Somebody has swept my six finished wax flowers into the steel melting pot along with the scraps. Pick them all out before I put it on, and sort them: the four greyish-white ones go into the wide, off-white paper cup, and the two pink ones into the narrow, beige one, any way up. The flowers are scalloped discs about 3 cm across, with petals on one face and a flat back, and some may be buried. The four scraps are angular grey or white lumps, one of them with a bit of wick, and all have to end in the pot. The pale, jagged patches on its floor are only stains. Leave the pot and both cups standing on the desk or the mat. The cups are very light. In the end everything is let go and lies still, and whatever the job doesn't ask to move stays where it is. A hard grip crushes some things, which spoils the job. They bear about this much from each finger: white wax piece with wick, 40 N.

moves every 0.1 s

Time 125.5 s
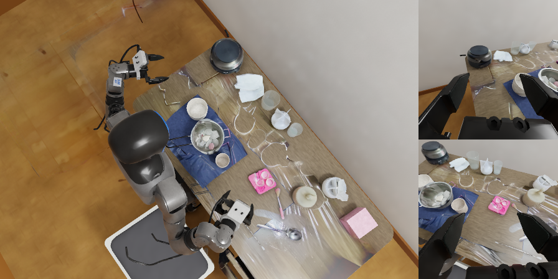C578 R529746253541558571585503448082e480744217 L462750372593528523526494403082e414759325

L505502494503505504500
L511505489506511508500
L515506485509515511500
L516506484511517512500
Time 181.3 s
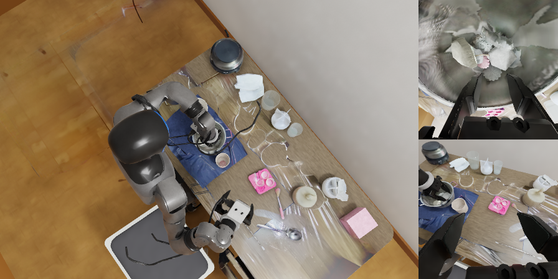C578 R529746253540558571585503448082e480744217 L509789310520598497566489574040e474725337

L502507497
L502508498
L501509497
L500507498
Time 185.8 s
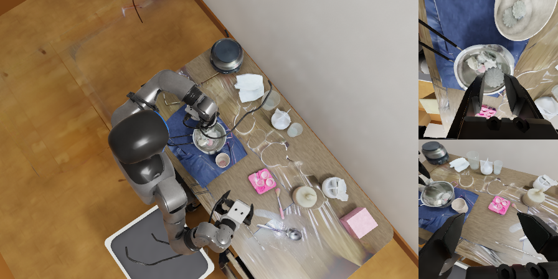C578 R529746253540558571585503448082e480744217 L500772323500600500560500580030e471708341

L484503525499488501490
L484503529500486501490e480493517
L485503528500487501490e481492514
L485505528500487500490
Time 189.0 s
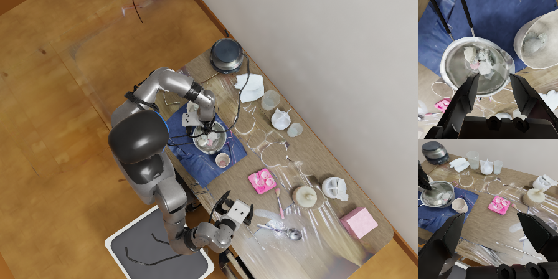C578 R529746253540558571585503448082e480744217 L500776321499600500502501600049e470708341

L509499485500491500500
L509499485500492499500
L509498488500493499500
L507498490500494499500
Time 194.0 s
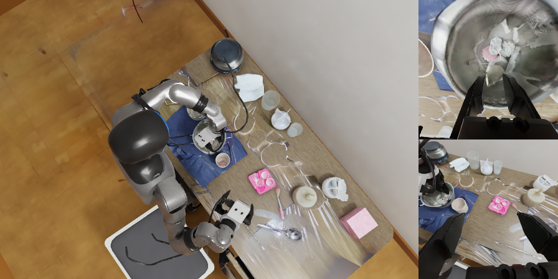C578 R529746253540558571585503448082e480744217 L507788315494600495440500580026e476718335

L504511504e499512500
L503510501
L503506502
L501506502
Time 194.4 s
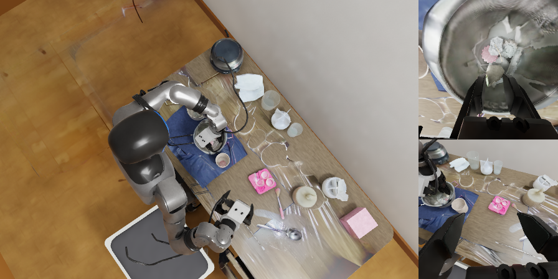C578 R529746253540558571585503448082e480744217 L508789315495600495441501580026e476720335

L500506502501499500514
L499506502501499500511
L499504501501499501507
L501500501
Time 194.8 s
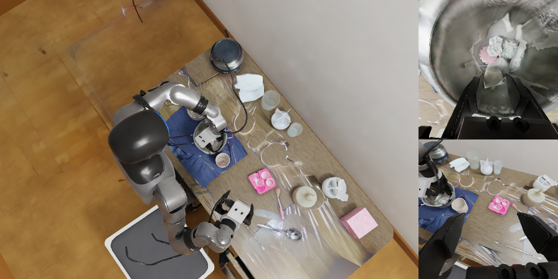C578 R529746253540558571585503448082e480744217 L508791316495600496440500580036e476721335

hold
hold
L500489500
L500478501
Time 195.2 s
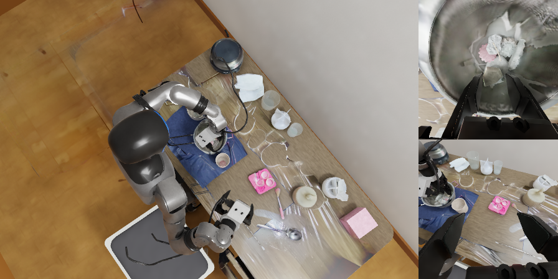C578 R529746253540558571585503448082e480744217 L508789317495600497439499580036e476720335

L498472498499498499500
L496473496499495499500
L491478494500490499514
L490481493501486498514
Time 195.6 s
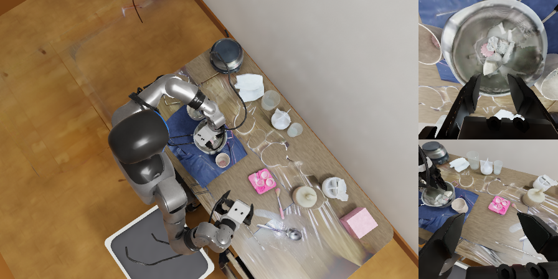C578 R529746253540558571585503448082e480744217 L506780317496600497433500574046e473713339

L487484493502483498508
L487485494502482497500e491491509
L491490495501488498500e494497507
L497494496500495498500
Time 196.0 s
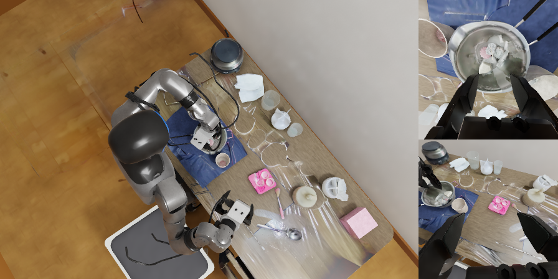C578 R529746253540558571585503448082e480744217 L502776315499600499421499562050e471710341

L501498497
L501499499
L501498499
L501498499
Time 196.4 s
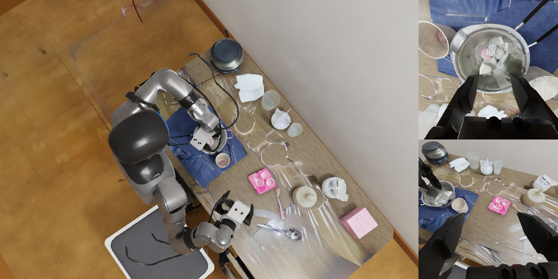C578 R529746253540558571585503448082e480744217 L502776315499600499421500562050e471710342

hold
hold
hold
hold
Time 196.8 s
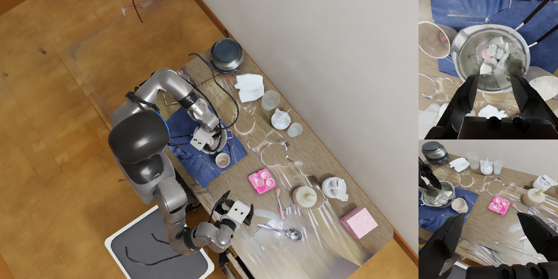C578 R529746253540558571585503448082e480744217 L502776315499600499421500562050e471710341

L498508495500507500476
L495516490500515500476
L494523488500521500487
L495524489501522500500
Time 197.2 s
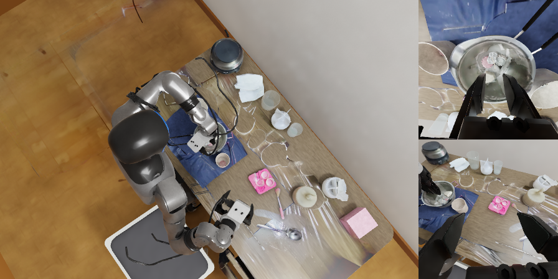C578 R529746253540558571585503448082e480744217 L501781311499600499432500574027e472713340

L497524493501514500500
L498524497501507500500
L499522500
L500520501
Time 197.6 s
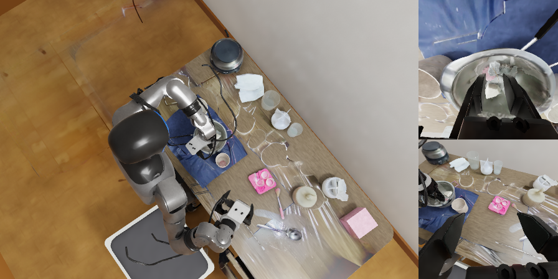C578 R529746253540558571585503448082e480744217 L500789310498600499439500579027e474718338

L500515500
L500512500
L500507500500501500483e499508500
L500504501500501500483e499506501
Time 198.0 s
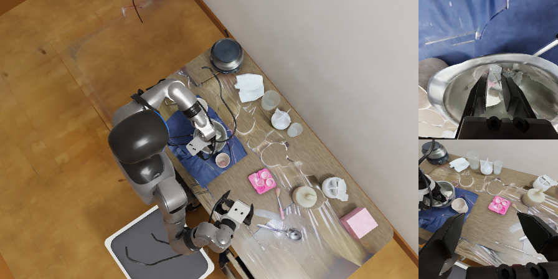C578 R529746253540558571585503448082e480744217 L500792310499600499439500579020e474721338

L500502500500501500490
L499502500500500500491
L499501500500500500491
L499492500
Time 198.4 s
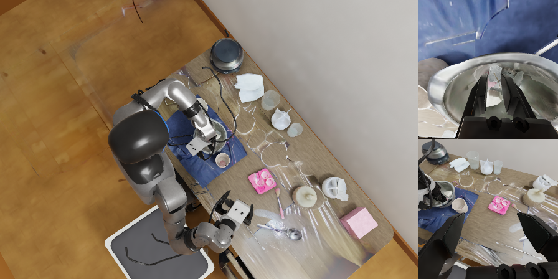C578 R529746253540558571585503448082e480744217 L500792310499600499439500579020e474721338

L499483501
L500475500
L501473498
L510482504
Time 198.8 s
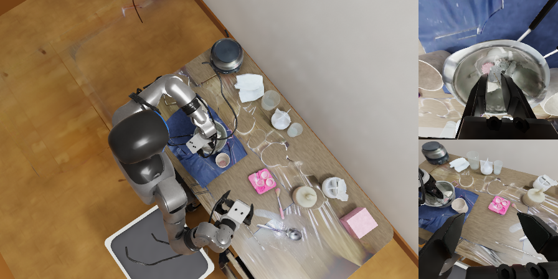C578 R529746253540558571585503448082e480744217 L501785311500600500439500579020e473717339

L519490511
L524498515
L523502514
L514507507
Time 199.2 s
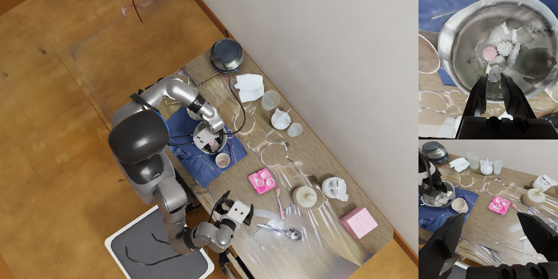C578 R529746253540558571585503448082e480744217 L508785315499600499439500580020e474717338

L508509505
L503506501
L501503501
L501501500501500500514
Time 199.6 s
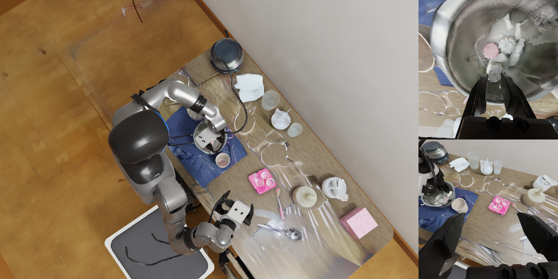C578 R529746253540558571585503448082e480744217 L509786316499600499439500580021e475719337

L501501500501500500510
L501501500500500500506
hold
hold
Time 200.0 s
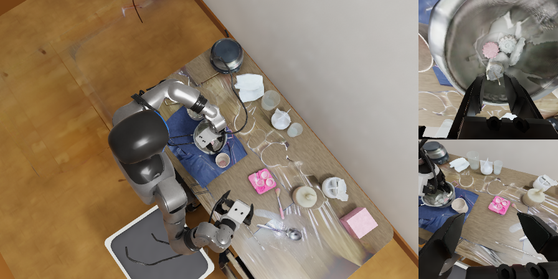C578 R529746253540558571585503448082e480744217 L509787316499600499439500579029e475719337

hold
L500487500
L500474500
L497472498500495500500e493488509
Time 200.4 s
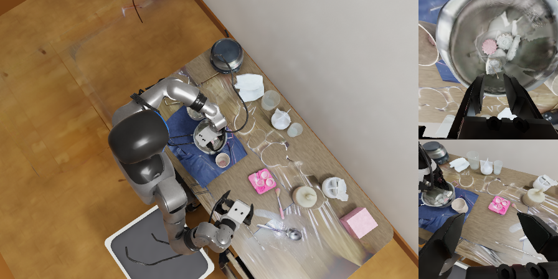C578 R529746253540558571585503448082e480744217 L509782317499600500439499579029e474717338

L495479495499489500500e493493510
L494487495499483500521
L495491495499481500521
L495493496499479500512
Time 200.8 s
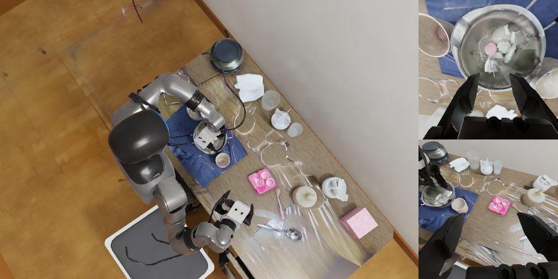C578 R529746253540558571585503448082e480744217 L507778316499600500426499567049e472715340

L495494497499478499500
L495494497500478499500
L495494497500478499500
L495494497500478499500
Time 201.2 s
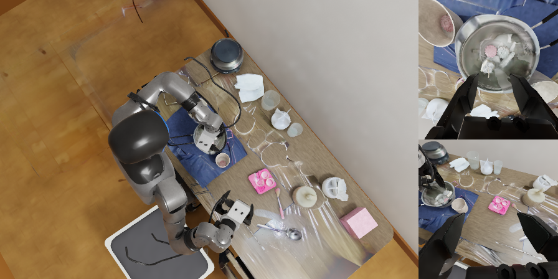C578 R529746253540558571585503448082e480744217 L505777315498600500411499546050e472714341

L495495497499478499500
L498496498499485499500
L500496499499493499500
L501497500
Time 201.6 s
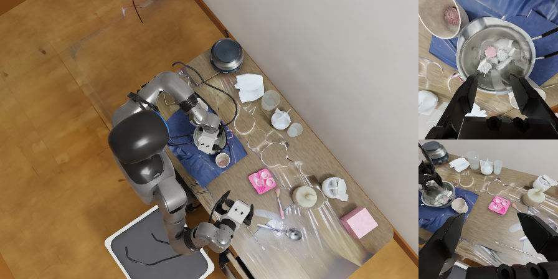C578 R529746253540558571585503448082e480744217 L504776315499600500405499531050e472714341

L501498499
L501498499
L501498499
L501498499
hold
